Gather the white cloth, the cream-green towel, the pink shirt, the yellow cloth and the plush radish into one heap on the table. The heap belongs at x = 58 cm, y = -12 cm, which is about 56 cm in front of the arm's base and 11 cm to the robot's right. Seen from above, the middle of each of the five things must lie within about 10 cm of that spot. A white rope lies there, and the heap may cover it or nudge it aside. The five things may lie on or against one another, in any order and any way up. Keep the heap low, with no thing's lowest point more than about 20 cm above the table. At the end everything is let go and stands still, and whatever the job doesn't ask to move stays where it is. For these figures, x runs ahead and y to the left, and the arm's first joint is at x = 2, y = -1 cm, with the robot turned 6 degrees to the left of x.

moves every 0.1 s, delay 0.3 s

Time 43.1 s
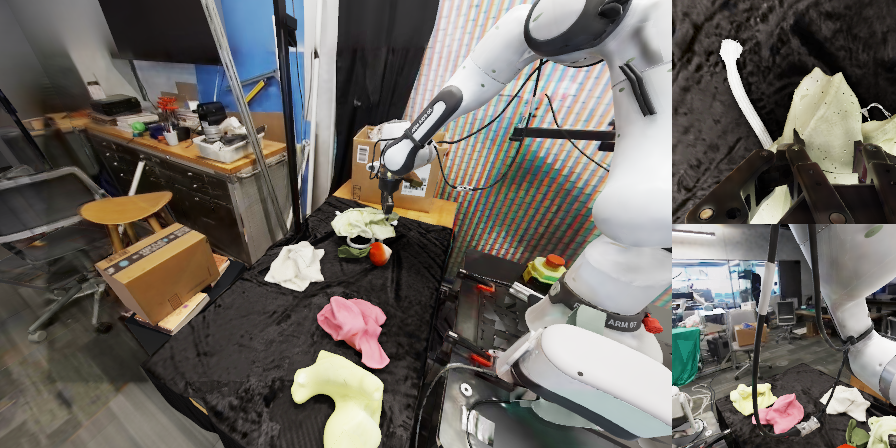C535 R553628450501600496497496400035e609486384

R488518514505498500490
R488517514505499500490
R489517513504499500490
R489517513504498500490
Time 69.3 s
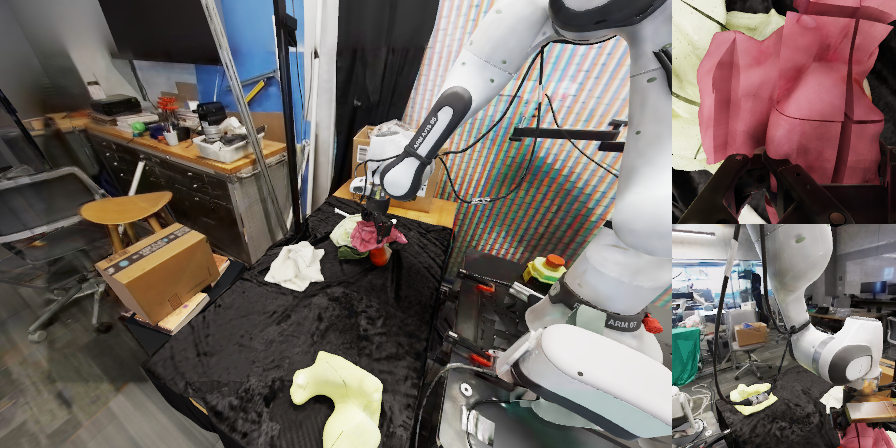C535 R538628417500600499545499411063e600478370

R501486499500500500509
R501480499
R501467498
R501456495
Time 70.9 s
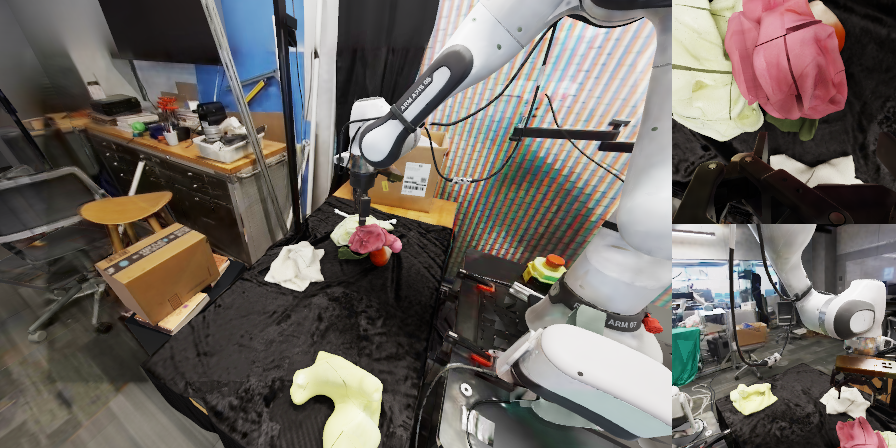C535 R523609415500600496505496400088e601473362

R466514491491526500500
R465513491491526501500
R465513491491526501500
R465513491491526502500
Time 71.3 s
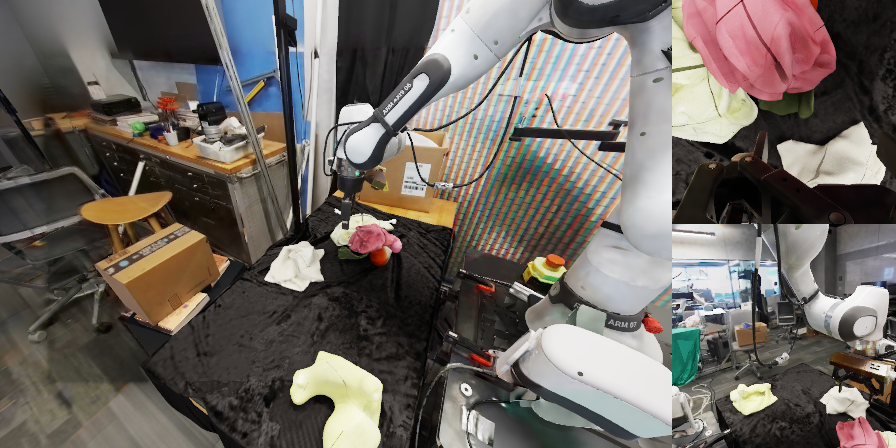C535 R513612413497600491478491403088e595478365

R465513492492527502500
R464513492492527503500
R465513493493525503500
R468513494494522503500
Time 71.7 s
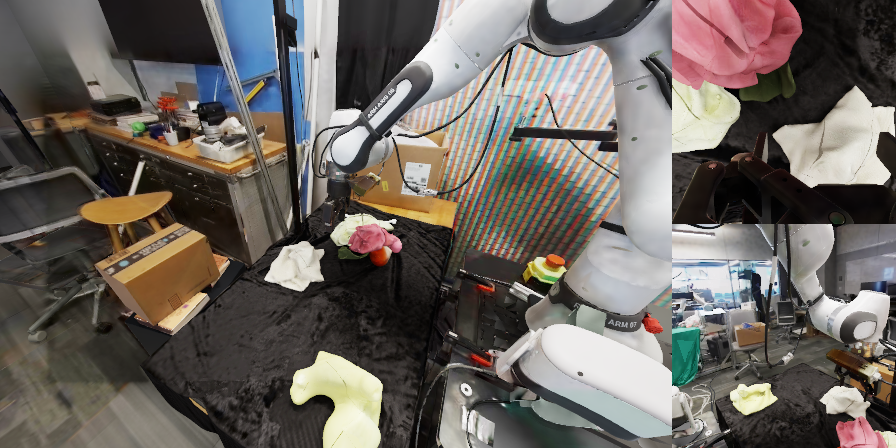C535 R504615411492599487454485413088e591482367

R473512496495519503500
R481509497496513502500
R484508497496511502500
R486506497496510502500
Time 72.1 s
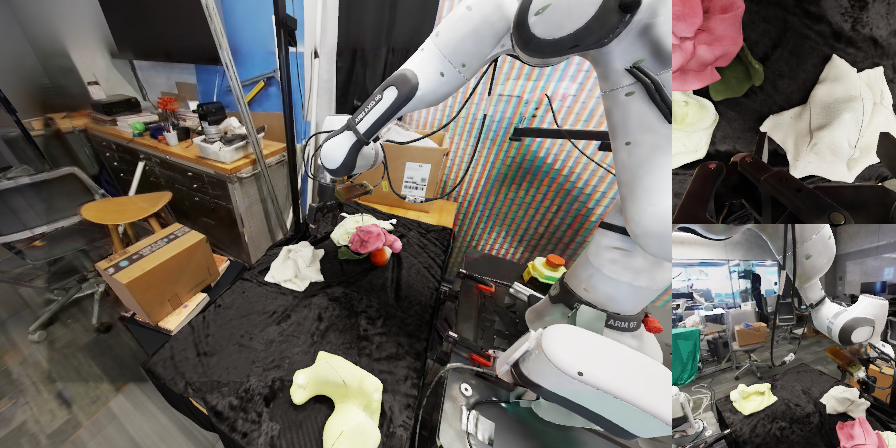C535 R496617410487598486436480425088e587486368

R486506497496510502500
R487506497496509502500
R487507496497509502500
R487507496497509502500
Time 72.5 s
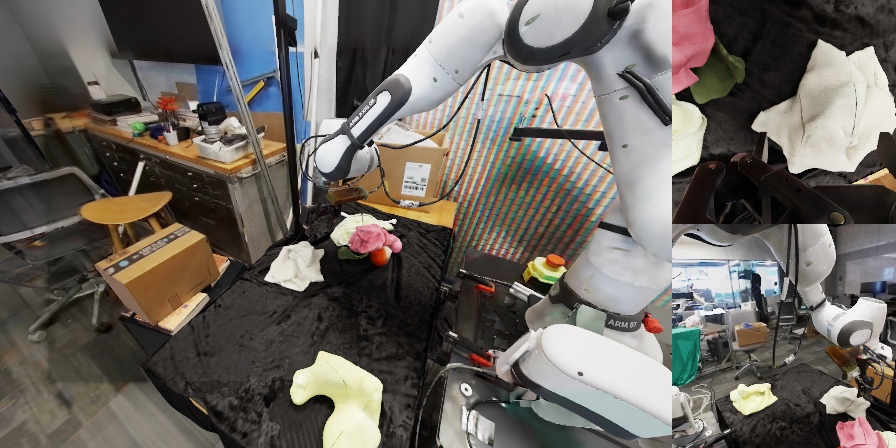C535 R491619409483598486427478435088e584488368

R489507496497507502500
R492506497497505502500
R494505498497503501500
R496504498497502501500
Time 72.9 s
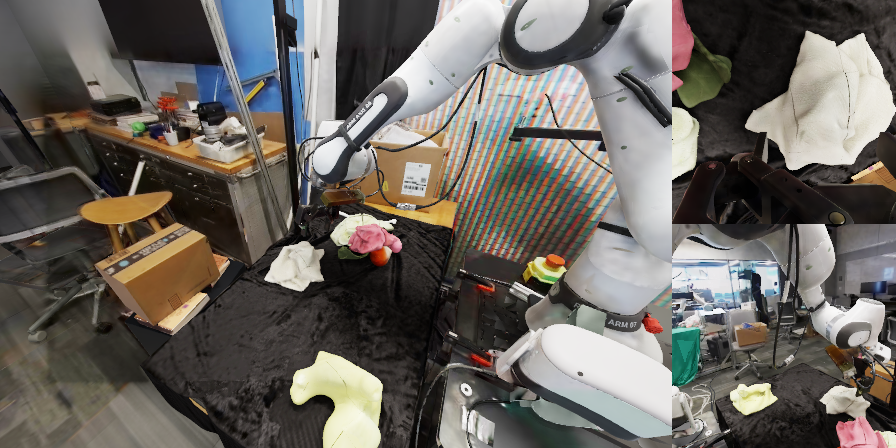C535 R488620409481597487423477441088e583489368

R497504498497502501500
R497504497497502501500
R497504497497502501500
R497504497497501501500
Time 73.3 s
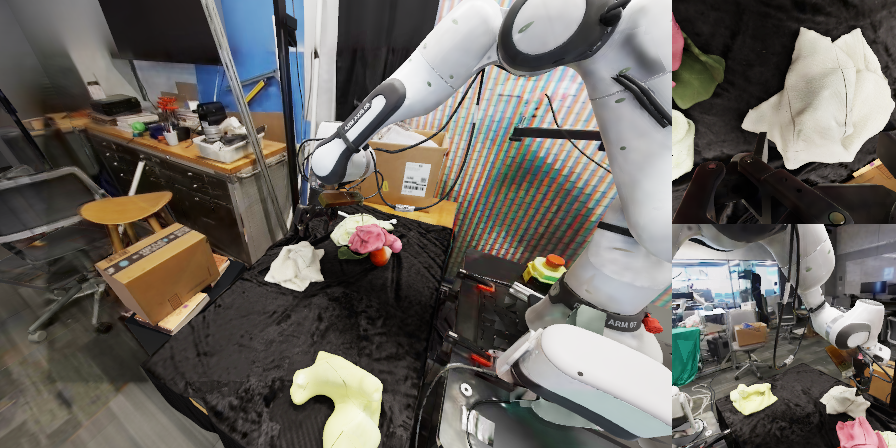C535 R487620409480597487422476443088e582490368

R497504497497501501500
R497504497497501501500
R497504497497501501500
R497504497497501501500
R498504497
R499503498
R499501498
hold
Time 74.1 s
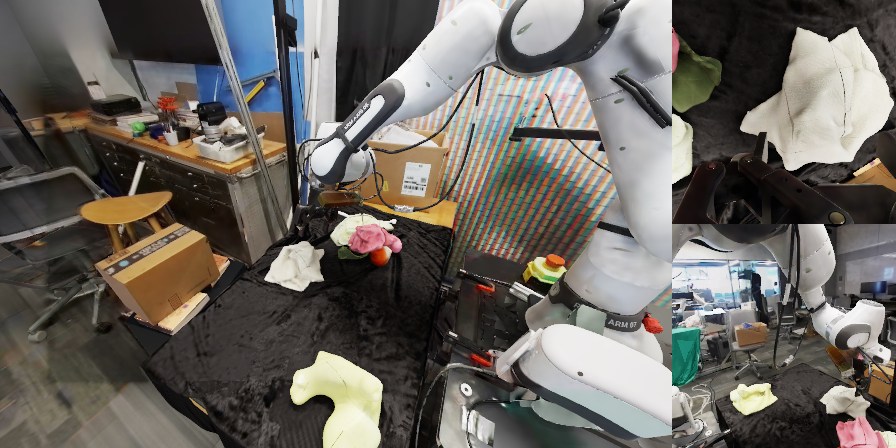C535 R486620409479597486421475444088e582490368

hold
hold
hold
hold
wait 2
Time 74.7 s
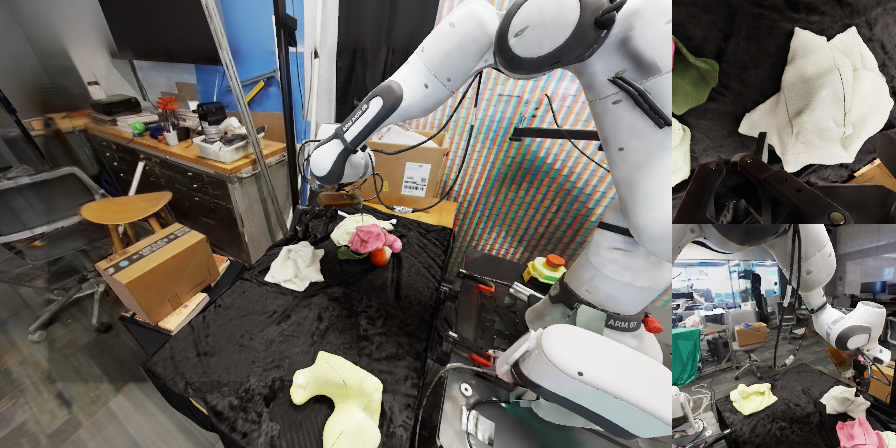C535 R486621409479597485420474445088e582491369

R496514498
R491528497
R491529497
R488537498
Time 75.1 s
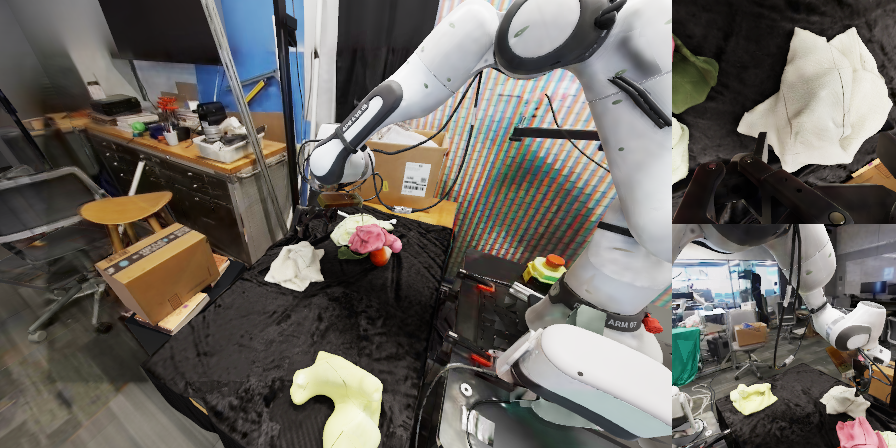C535 R486621409479597485421474444088e581491369

R486541499
R487533500
R487535500
R488533501
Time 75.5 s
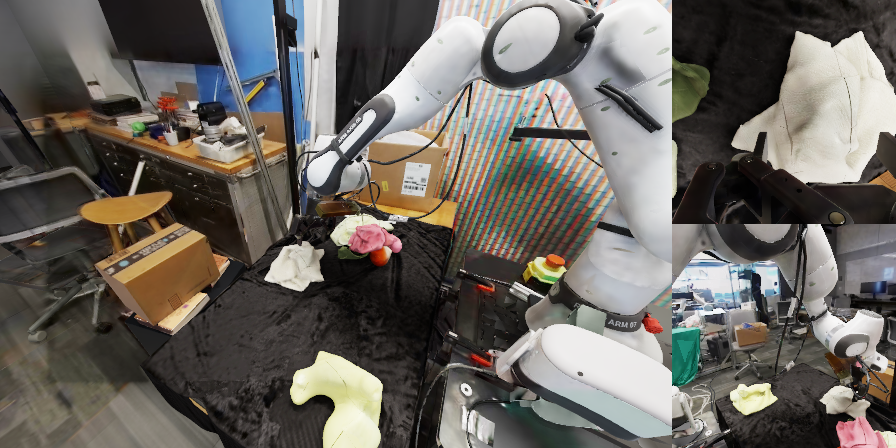C535 R484630407480597483421474444088e578496370

R489532501
R491523502
R492520503
R492517503
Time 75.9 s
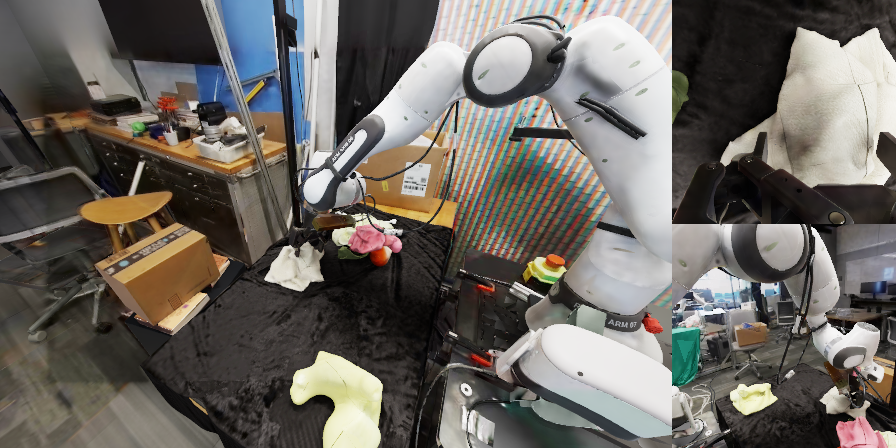C535 R482640405480596483421474444088e574503372

R493516503
R494515503
R495516502
R496518501
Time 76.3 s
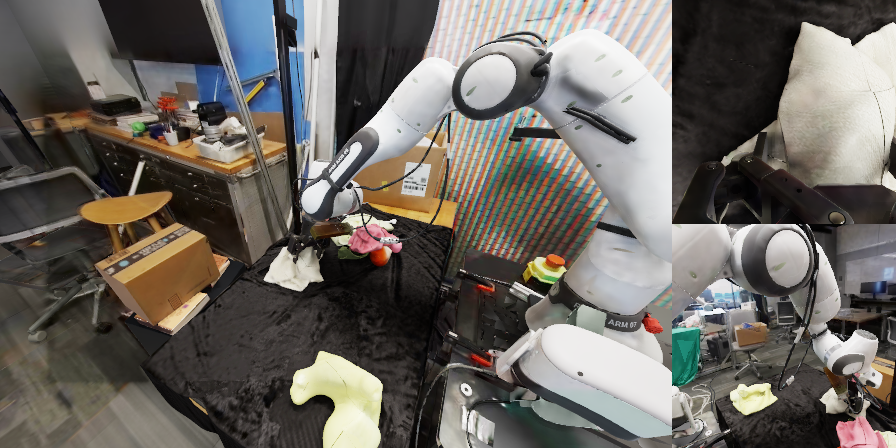C535 R480645404479596483421473445088e572508373

R496519501
R497521500
R498520500
R499519500
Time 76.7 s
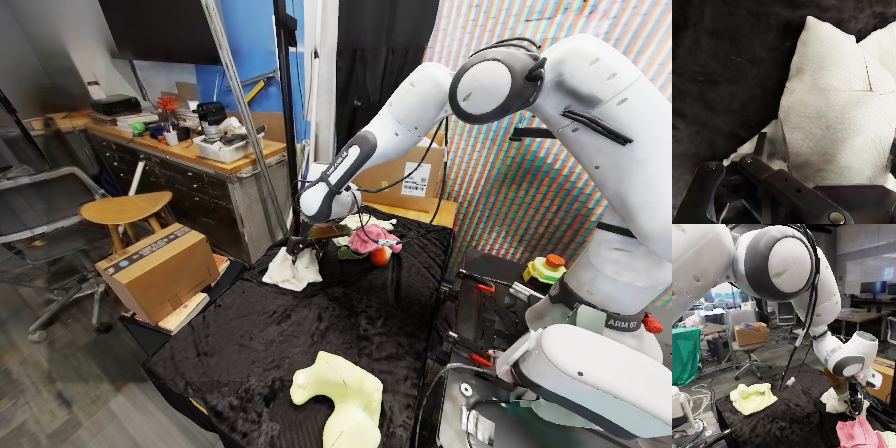C535 R479647405479596483421473445088e571510373

R500519500
R500518500
R500518500
R500517500
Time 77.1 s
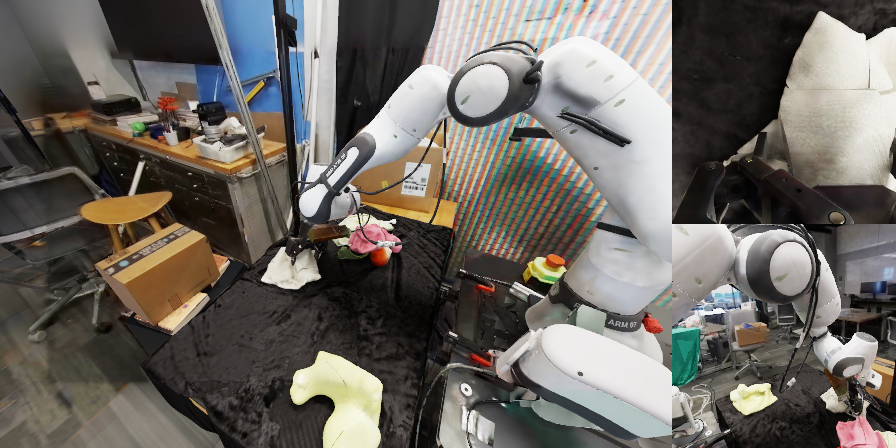C535 R478648405479596483421473445088e571511373

R501517500
R501517500
R501517500
R501517500
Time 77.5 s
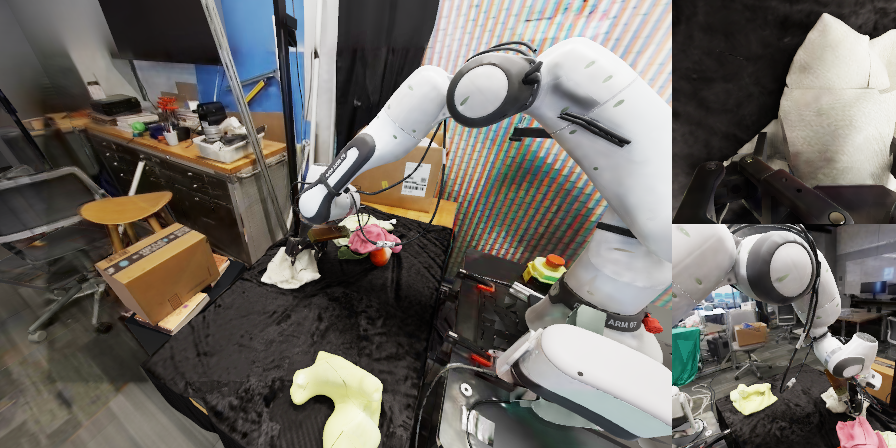C535 R478648405479596483421473445088e571511373

R501517500
R501517500
R501517500
R501517500502501499460
R501517500502501499460
R501517499502501499460
R504520498502501499460
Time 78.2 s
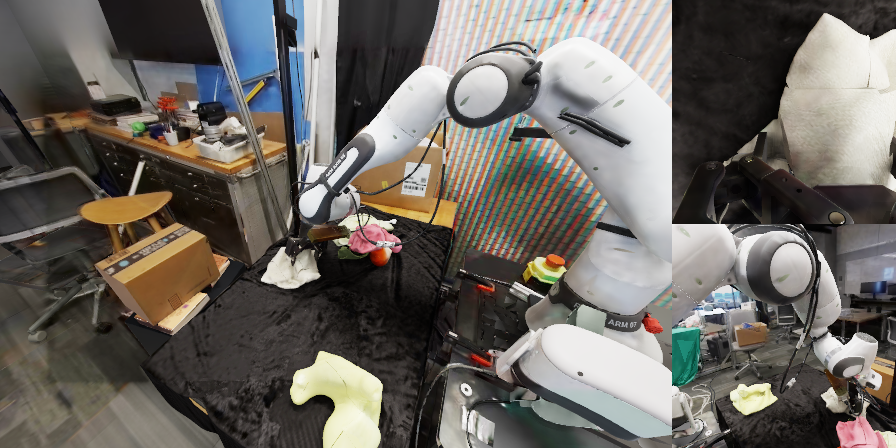C535 R478648405479596483421473445087e571511373

R505522497501501498460
R506524496501501498460
R506524497501501498460
R506523496501501498460
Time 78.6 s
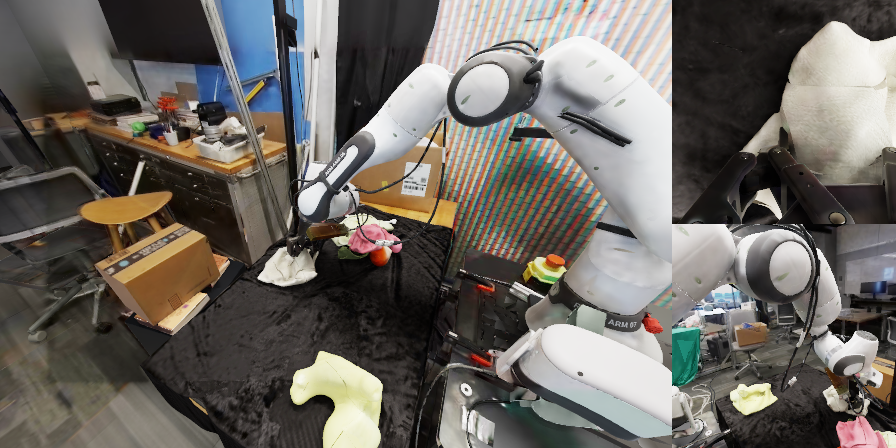C535 R477646405478596484422472444057e571510373

R506523496501501498460
R506523496
R506523496
R506523496
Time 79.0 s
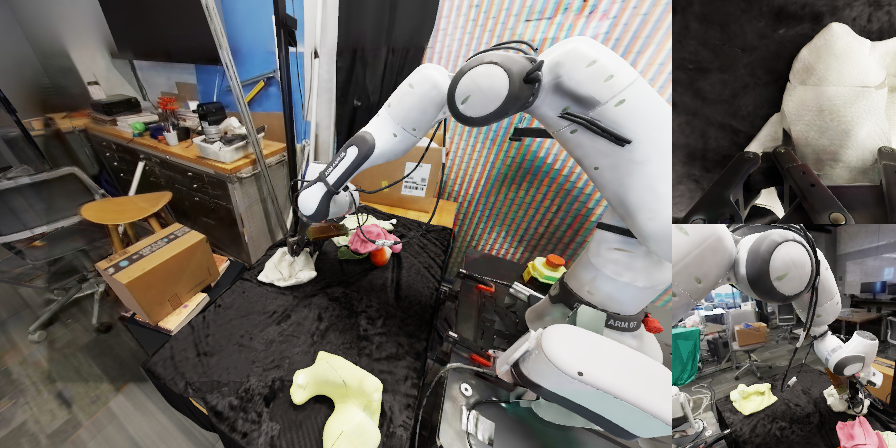C535 R477646405478596484422472444052e571510373

R506523496
R506516496
R506508496
R506493496
R506479497
R507460497
R509443497
R512431497500502497490
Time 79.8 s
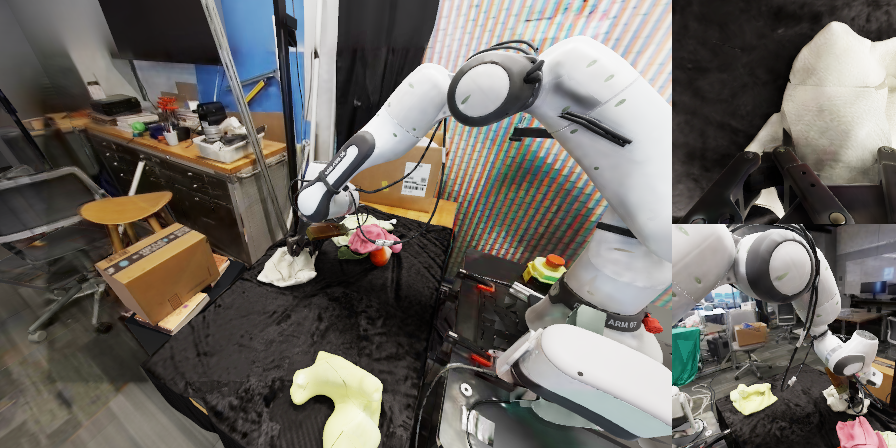C535 R476646405477596484422472444052e571510373

R514425496500502497490
R517444496500502496490
R519466496500503496490
R519487497500503496490
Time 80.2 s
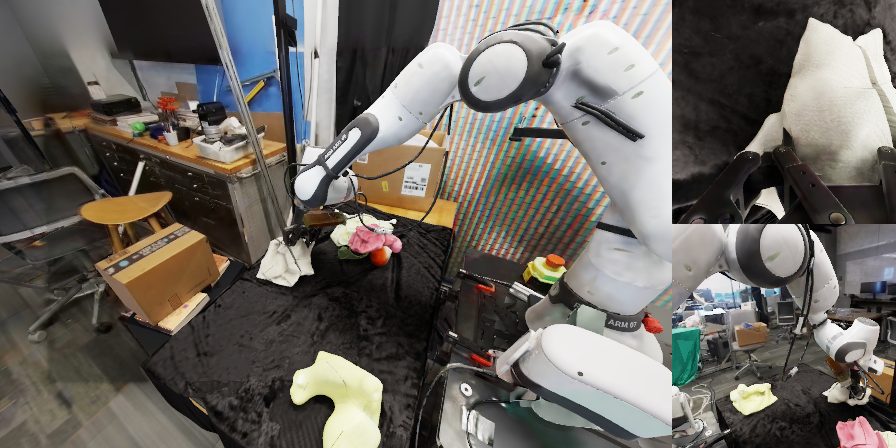C535 R474632406476596484423472443052e573503371

R518498497500503496490
R516501498500503497490
R513499499501503497490
R511497500501503498490
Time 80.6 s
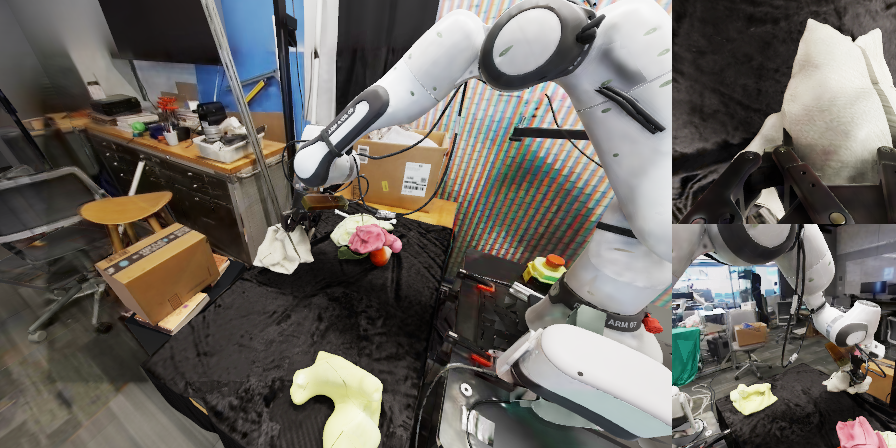C535 R474621405477596484423472443051e577496368

R510496501501503498490
R510496501501503498490
R510496501501503498490
R510496501501503498490
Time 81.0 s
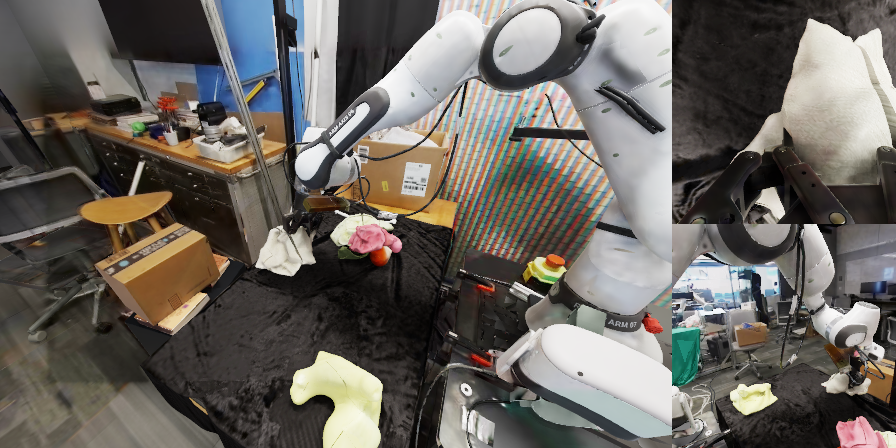C535 R476622404478596483423472443051e577495368

R510496501501503498490
R509496500501503498490
R507495500
R504496500
R502498500
hold
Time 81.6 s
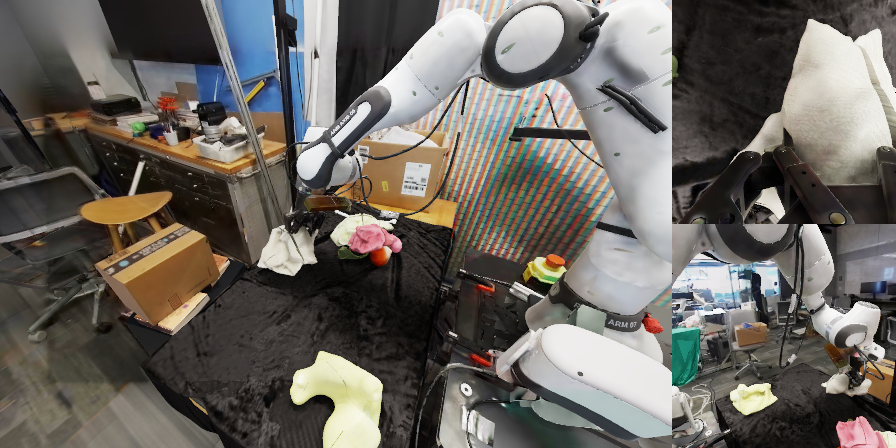C535 R477622405479596484421473445051e577495368

hold
hold
hold
hold
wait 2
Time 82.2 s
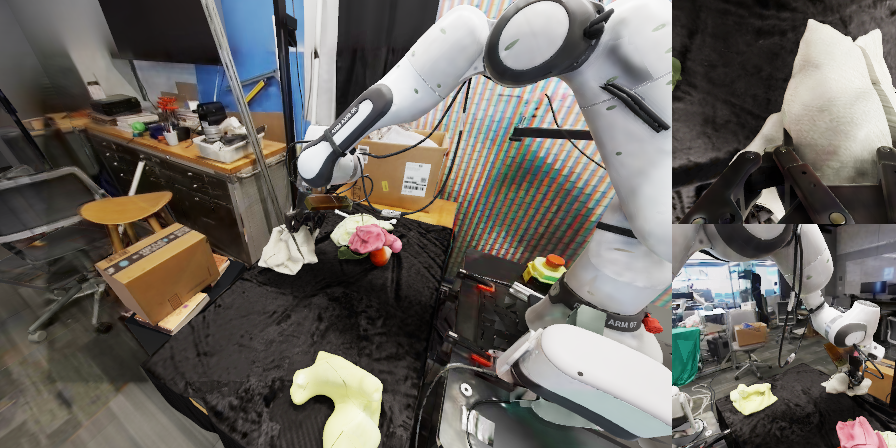C535 R478621405479596484421473445051e578494367

hold
hold
hold
hold
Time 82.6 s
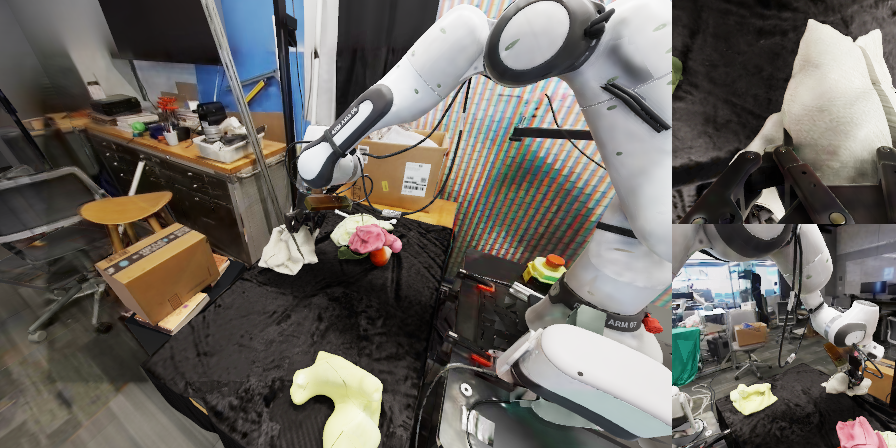C535 R478621404479597485421474445051e578494367

hold
R512485510500494500490
R525470520500488500490
R536457528500482500490
R544448532499479500490
R547447532498478501490
R547449529497477501490
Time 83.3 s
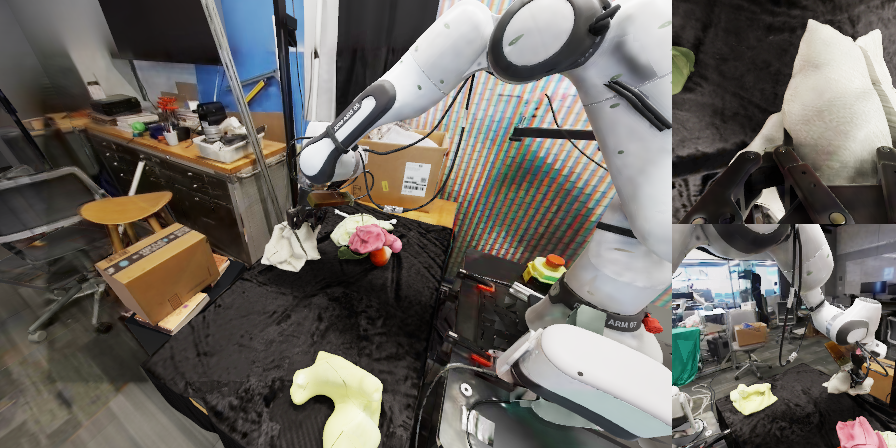C535 R480618408480597485423475441051e580491367

R543459525497478501490
R539468522498480501490
R534476519498482501490
R532483519498482501490
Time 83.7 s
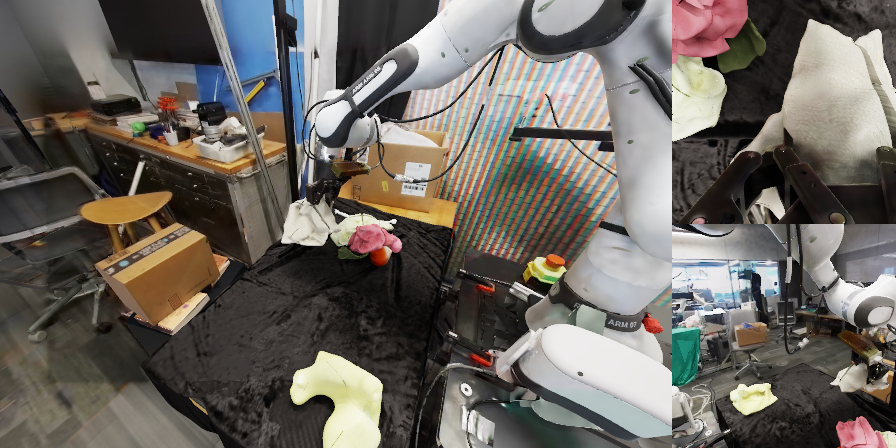C535 R494602420484597482435476427051e589484368

R533486521498482501490
R532488523498483502490
R533490526497483502490
R533492527497483502490
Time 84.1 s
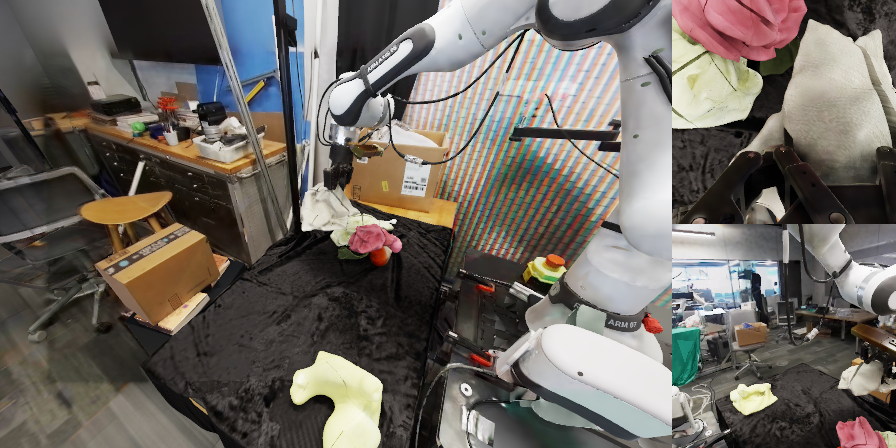C535 R505595427487597480446476419051e595480369

R532494528498483502490
R531498530498483502490
R531501530498482502490
R530503530498482502490
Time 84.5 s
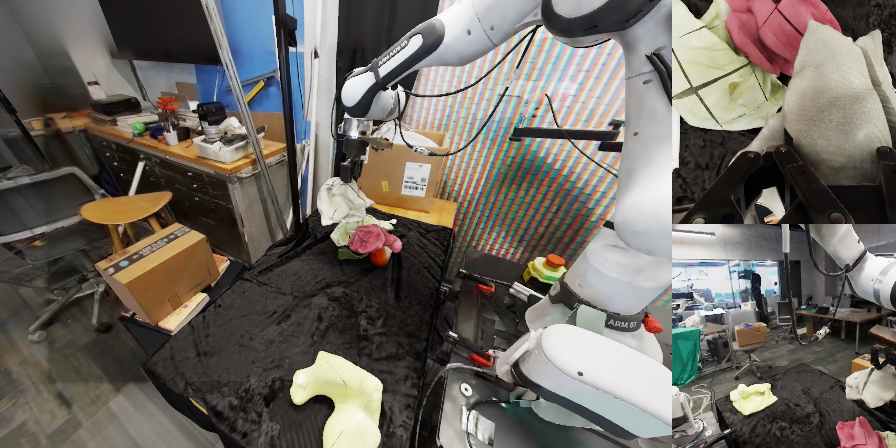C535 R518593435491597478459476412050e600479371

R526514530498483502490
R523524529497483502490
R519531527497483502490
R512540522497485502490
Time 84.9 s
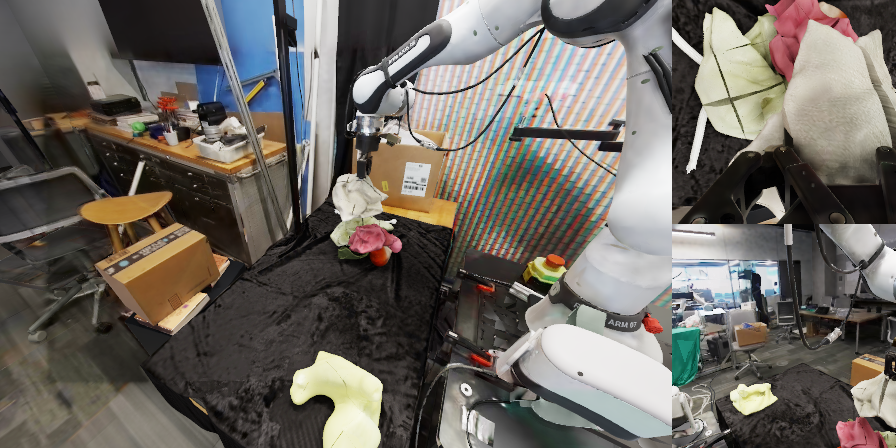C535 R529593443495597477471476407050e603479374

R505545518497487503490
R500546516498489503490
R495536515499491504490
R492532514500493504490
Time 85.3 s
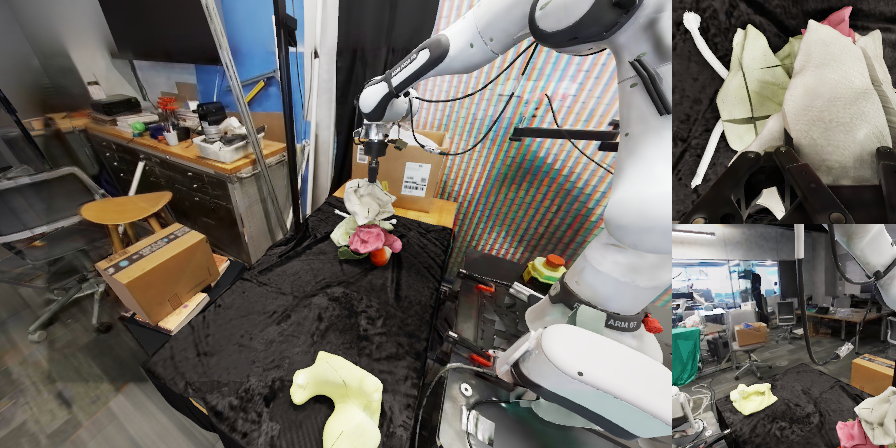C535 R538601448499597475483475405050e603482378

R491527513500495504490
R491525512500496504490
R491523511500497504490
R491521511500497504490
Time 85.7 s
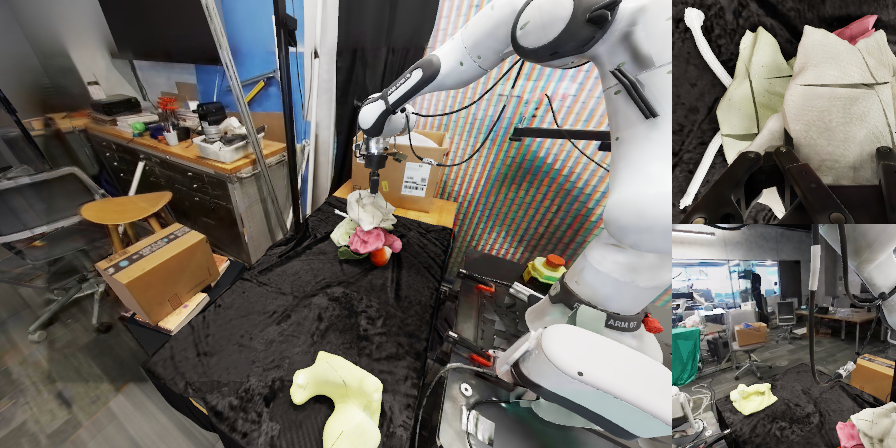C535 R540611449501596474488474404050e602487382

R492519511500497503490
R492517510500497503490
R492517510500497503490
R492517510500497504490
